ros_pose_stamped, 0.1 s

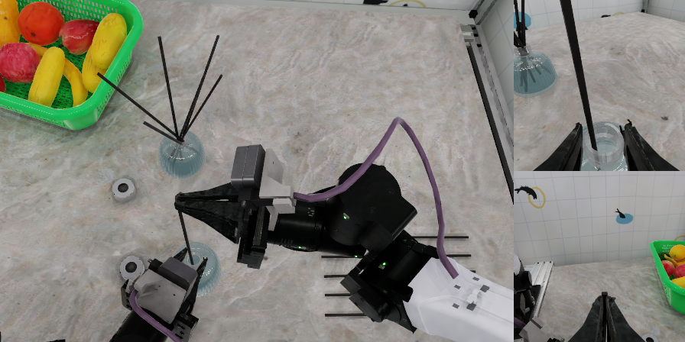R 197 22 247, 17 99 -1, 99 -17 -2, 3. L 180 24 74, 85 -48 -21, -50 -87 -1, 29. Camera 4 -5 708, 45 -9 -89, -3 -100 9
right_pose: {position: {x: 0.1972, y: 0.0222, z: 0.2471}, orientation: {x: -0.549, y: -0.451, z: -0.533, w: 0.460}}
right_gripper: {position: 0.0027}
left_pose: {position: {x: 0.1801, y: 0.0237, z: 0.0741}, orientation: {x: 0.750, y: -0.203, z: 0.610, w: 0.157}}
left_gripper: {position: 0.0286}

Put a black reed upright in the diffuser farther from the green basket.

right_pose: {position: {x: 0.1982, y: 0.0221, z: 0.2413}, orientation: {x: -0.553, y: -0.455, z: -0.529, w: 0.455}}
right_gripper: {position: 0.0005}
left_pose: {position: {x: 0.1800, y: 0.0237, z: 0.0742}, orientation: {x: 0.749, y: -0.204, z: 0.610, w: 0.158}}
left_gripper: {position: 0.0240}
